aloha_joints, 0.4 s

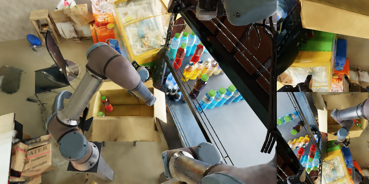R joints 103 -109 68 -77 -98 13, 334 -126 654, 50 -3 -86, 1 100 -2, 87. L joints 47 -41 104 -192 -53 -49, 717 36 -7, 78 10 -62, -25 95 -17, 61. Camera -173 18 932, 57 1 -82, 6 -100 3
[0.817, -0.707, 1.823, -3.360, -0.933, -0.851, 0.70, 1.805, -1.906, 1.178, -1.342, -1.708, 0.218, 1.00]

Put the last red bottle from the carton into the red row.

[0.912, -0.528, 1.855, -3.265, -0.845, -1.193, 0.70, 1.805, -1.906, 1.178, -1.342, -1.708, 0.218, 1.00]
